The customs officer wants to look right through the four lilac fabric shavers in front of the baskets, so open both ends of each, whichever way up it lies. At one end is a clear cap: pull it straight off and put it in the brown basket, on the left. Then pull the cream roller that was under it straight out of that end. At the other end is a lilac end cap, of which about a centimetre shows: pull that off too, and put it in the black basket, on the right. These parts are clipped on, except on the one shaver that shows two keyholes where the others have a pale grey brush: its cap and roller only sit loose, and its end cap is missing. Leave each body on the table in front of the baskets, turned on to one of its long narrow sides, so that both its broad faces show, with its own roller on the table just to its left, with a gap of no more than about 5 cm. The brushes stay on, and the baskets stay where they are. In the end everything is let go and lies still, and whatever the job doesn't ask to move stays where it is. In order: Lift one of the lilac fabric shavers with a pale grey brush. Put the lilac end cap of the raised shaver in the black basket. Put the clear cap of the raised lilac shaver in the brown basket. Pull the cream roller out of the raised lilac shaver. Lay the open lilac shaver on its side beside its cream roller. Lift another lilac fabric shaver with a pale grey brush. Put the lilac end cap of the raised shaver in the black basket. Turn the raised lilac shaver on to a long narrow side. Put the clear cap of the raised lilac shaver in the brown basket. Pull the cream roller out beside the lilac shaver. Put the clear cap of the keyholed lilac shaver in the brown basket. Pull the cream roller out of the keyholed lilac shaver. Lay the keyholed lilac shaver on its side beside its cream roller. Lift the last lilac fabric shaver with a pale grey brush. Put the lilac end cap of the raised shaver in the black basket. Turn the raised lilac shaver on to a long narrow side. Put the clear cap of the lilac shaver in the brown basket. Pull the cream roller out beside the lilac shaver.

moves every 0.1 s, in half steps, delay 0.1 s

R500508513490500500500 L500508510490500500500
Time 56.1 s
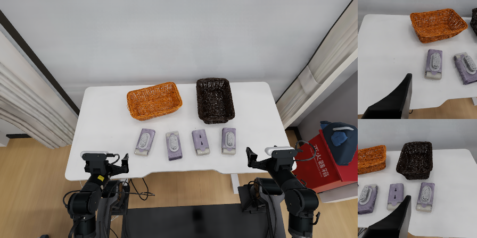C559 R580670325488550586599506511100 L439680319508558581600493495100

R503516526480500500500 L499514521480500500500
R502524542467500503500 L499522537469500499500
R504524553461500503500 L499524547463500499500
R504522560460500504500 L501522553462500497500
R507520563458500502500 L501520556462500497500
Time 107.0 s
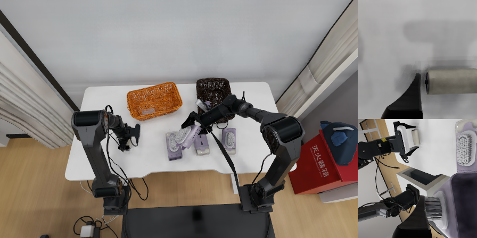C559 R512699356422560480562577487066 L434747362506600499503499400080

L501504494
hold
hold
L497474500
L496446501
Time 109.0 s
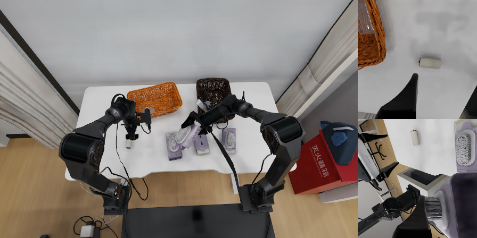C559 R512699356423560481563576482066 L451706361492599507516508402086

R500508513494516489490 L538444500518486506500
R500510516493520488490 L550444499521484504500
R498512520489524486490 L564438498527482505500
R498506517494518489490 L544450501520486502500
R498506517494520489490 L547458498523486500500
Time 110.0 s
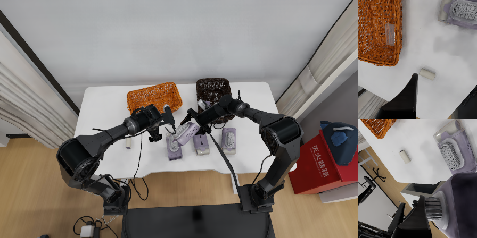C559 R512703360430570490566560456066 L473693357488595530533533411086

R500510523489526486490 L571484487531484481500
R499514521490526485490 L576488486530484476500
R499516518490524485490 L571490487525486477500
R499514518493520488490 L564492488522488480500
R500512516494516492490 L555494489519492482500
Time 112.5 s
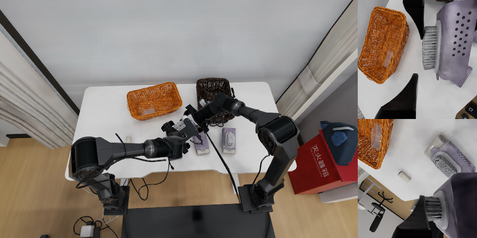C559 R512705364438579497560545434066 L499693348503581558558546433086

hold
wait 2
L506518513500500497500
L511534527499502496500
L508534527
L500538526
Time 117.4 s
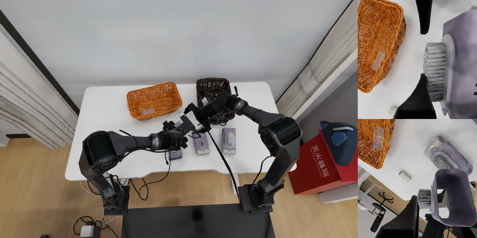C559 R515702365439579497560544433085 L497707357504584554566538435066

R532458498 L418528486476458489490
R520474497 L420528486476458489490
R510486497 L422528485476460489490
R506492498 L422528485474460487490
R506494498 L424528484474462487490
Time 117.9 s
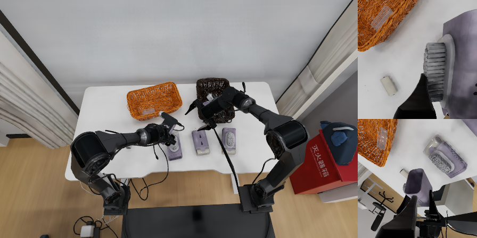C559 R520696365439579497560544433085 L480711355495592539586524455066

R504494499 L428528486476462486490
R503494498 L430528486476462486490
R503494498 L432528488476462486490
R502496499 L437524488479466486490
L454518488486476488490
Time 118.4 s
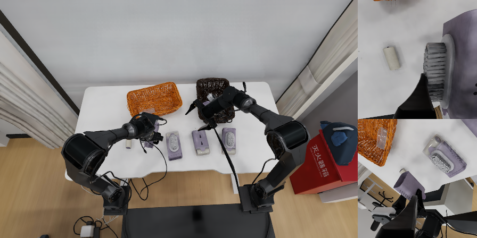C559 R520696365439579497560544434085 L464716353493598520597511480066

L464516490488480491490
L468514492491484492490
L472514494491484492490
L474514493492486493490
L482512494493490495490
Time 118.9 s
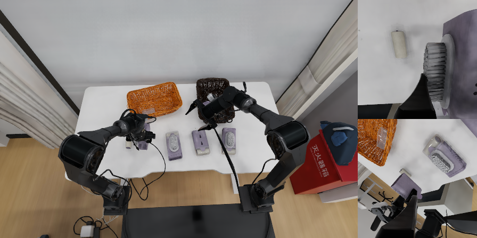C559 R520695365439579497560544434085 L456718351496599511600504494066

L485512494495492497490
L484512492493492498490
L483512491493492498490
L481514489493492498490
L487514490493494498490
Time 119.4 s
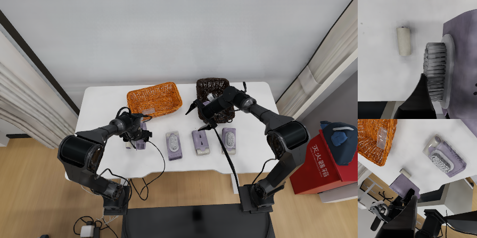C559 R520695365439579497560544434085 L452719352498600509600501501066

L491512489494496499490
L494512489
L497510490
L497510490
L497510490
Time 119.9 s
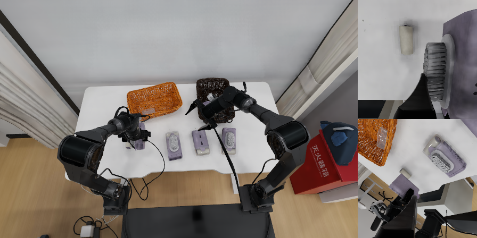C559 R520695365439579497560544434085 L452719351499600507600501503066

L498508491
L499506496
hold
hold
hold
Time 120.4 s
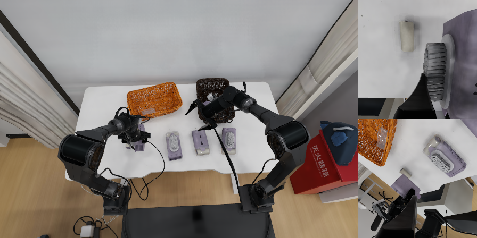C559 R520695365439579497560544434085 L451720350498600506600501503066

hold
L498524504
L498550507
L496572511
L494580515
L496556514
L496546514
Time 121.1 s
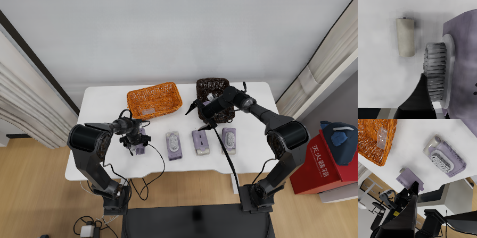C559 R520695365439579497560544434085 L451732350499600504600501504066

L496544514
L497544512
L499538508
L499522506
L499510506
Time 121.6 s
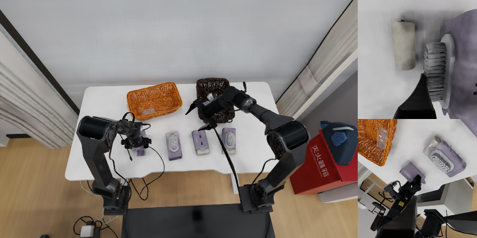C559 R520695365439579497560544434085 L450741351499600504600501503066

L499502506502502499519
L500502503500502500519
L500502503500502500515
hold
hold
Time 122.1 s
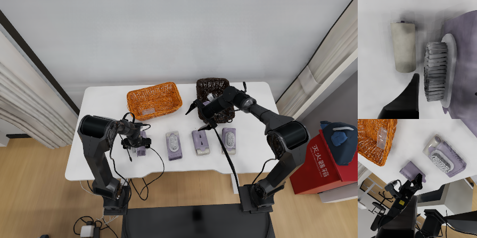C559 R520695365439579497560544434085 L450742352499600505600501503083

L501500504
L501498504
L501474502
L502452499
L517426502499498498517
L532412502494498499517
L559432510490496497509
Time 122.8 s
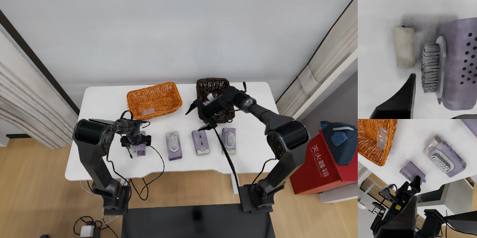C559 R520695365439579497560544434085 L452733353500600506600500503099

L574458513489496496500
L575478515489494496500
L578488515488494497500
L579492516485494497500
L578492515486494496500
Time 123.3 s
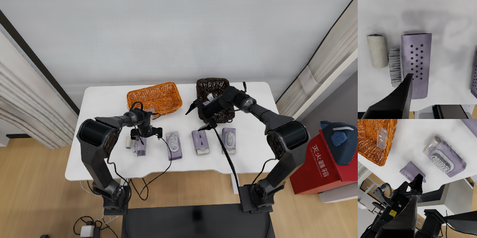C559 R520695365439579497560544434085 L467727359502600501600498505099

L578492515486494496500
L581492515488494497500
L578492515488494497500
L570492511488494497500
L556492507489494499500
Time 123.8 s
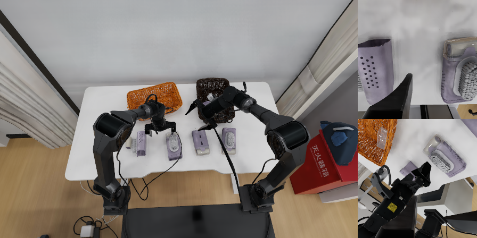C559 R520695365439579497560544434085 L482726365506600495600495508099

L545492502489496499500
L537492501492496499500
L529494498493498501500
L525494496493498501500
L522494495493498501500
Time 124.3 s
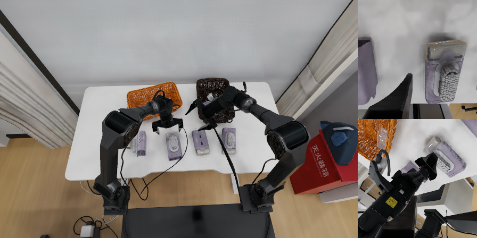C559 R520695365439579497560544434085 L490726367507599491599494510099

L520494497494498499500
L520494497
L520494497
L519494495494498499500
L512494493
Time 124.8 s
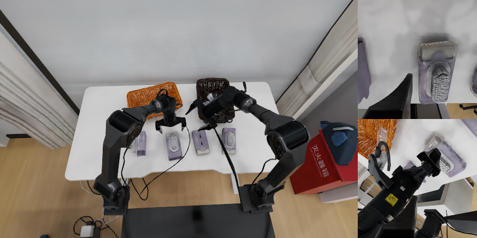C559 R520695365439579497560544434085 L494726369508599490599493511099

L507496489
L504496489
L503496490
L503496490
L503496490
L504496492
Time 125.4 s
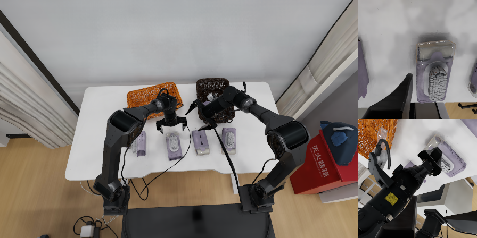C559 R520695365439579497560544434085 L494726368508599489599494512099

L502496496
hold
hold
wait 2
L501522494495500504500
L500544487491500507500
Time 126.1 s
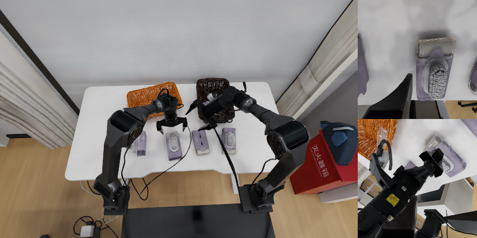C559 R520695365439579497560544434085 L495725368508599488599494512099

L500566480487500510500
L499576476486500511500
L500572480492500509500
L501568489
L503562495
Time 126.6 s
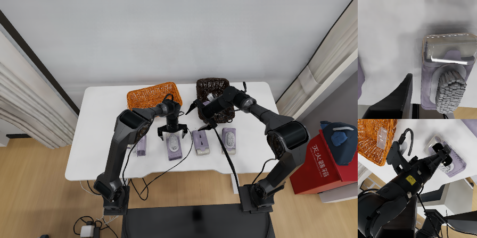C559 R520695365439579497560544434085 L495738363501598479599502513099

L501560494
L498542494
L496524495
L498512497500500500460
L498510497500500500460
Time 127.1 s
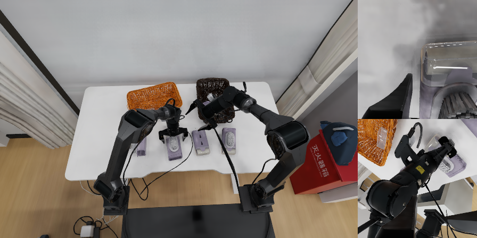C559 R520695365439579497560544434085 L495745363501598480599501513085

L498510497500500500460
L498508497500500500460
L496508495500500500460
L496508495498500501460
R502502496507492502490 L496482495
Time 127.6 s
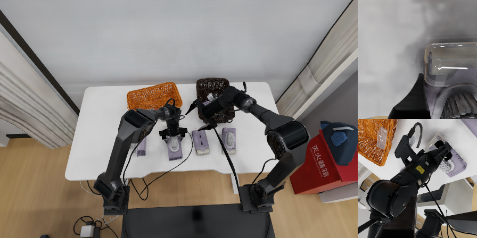C559 R520695365439579497560544434085 L495745363501598480599501513071

R503504490515484503490 L496456495
R505510483522476505494 L501430502502498493490
R505514481523472507500 L510406510506498485490
R503512488518480506500 L510418513506498485490
R503512488521478507500 L514424517506496475490
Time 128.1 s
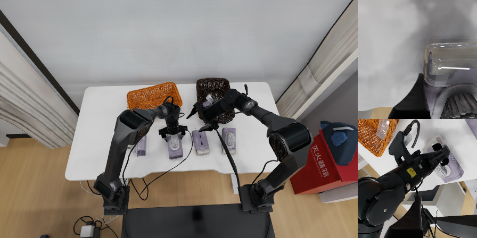C559 R521696362437578496568552448075 L496737363505598482599497514071

R505512483523476507500 L516426520507494467490
R505514481529470508500 L524422524511494459490
R504516479530468509500 L529420533517492454490
R505516481530466509500 L533422538520492451490
R505516481530466509500 L533422538520492451490
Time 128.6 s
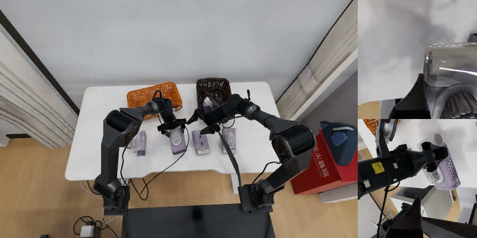C559 R521698359434575496573563473075 L499726365528595486595474519071

R505514481530468509500 L533422538520492454490
R505514481529472508500 L529424536519494457490
R504512486522480505500 L524436530516496465490
R504510489518482506500 L518444526513496472490
R503508490514486504500 L516448523513496474490
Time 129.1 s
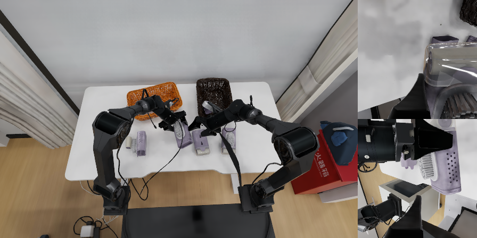C559 R522700355431572496572569501075 L504717369554584496583448520071

R503508490514486504500 L515450522513496477490
R503508490511490504500 L515452522511496479490
R502506493508492504500 L510458520510498484490
R503506495507494502500 L509458518509498485490
R503506495507494502500 L508458517510498484490
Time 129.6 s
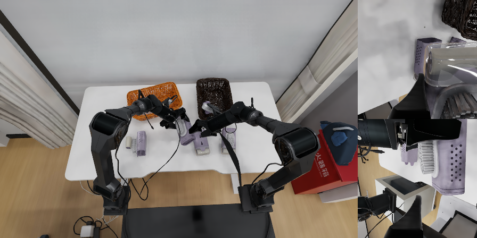C559 R522701354430571495570570514075 L507713372564577501575438520071

R502508493507492502500 L509458518510498484490
R502508493507494502500 L509458518510498484490
R501506494 L505464516509498488490
R502506496 L503468513507500492490
R502504499 L503470510506500495490
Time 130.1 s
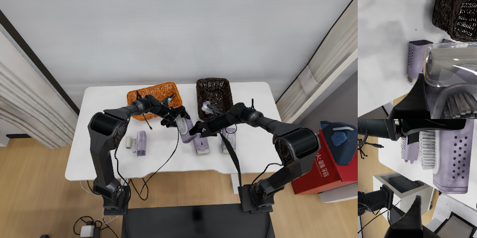C559 R522701353429571495568570520075 L508711373568573504571433520071

R502504499 L503472510506500495490
R502504499 L503472510506500495490
L502472509506500495490
L502474509506500495490
L503482508
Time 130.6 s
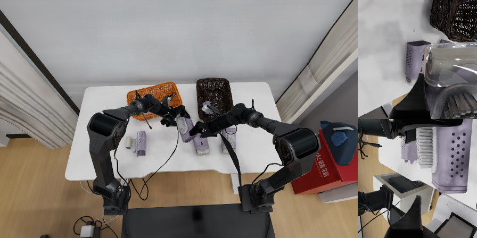C559 R522702353429570495568570519075 L508709374569572505570432519071

L504490505
L501494502
hold
hold
hold
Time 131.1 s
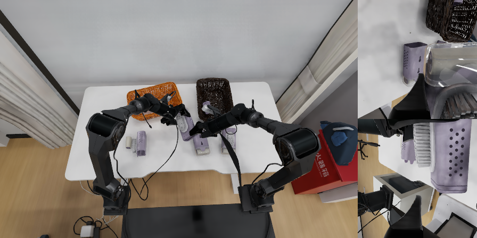C559 R522702353429570495568570519075 L508707374570571506570431518071

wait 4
R492514499501502502500
R485528497
R488528497
R482530496500500503500
R479528496
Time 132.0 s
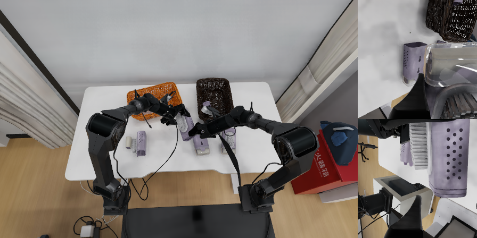C559 R521705353428569498568571519075 L508707374570571506570431518071

R478526495
R481522495
R483520495
R485520494
R485520494
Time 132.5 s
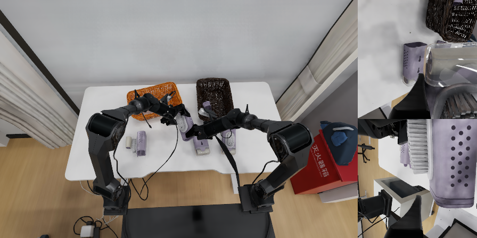C559 R518708353427569498567572519075 L508707374570571506570430518071

R482520494
R485518494
R491512495
R493508495
R495506494
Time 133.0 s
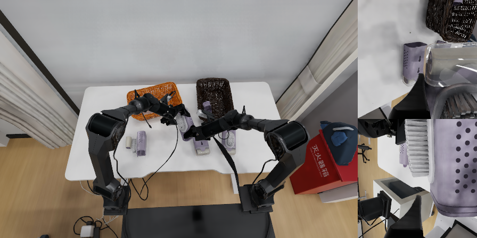C559 R516710353427569498567572519075 L508707374570571506570430518071

R495506494
R496508495
R498506497
R498502497
R497500500
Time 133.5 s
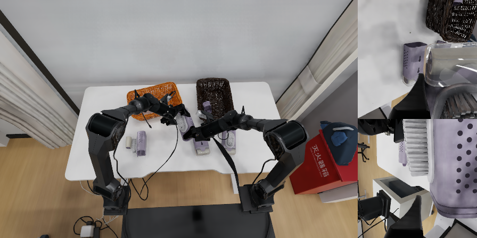C559 R516711353428569497567571519075 L508707374570571506570430518071

hold
hold
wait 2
R498498501500502500460
R498498501500502500460
R500498500500502500460
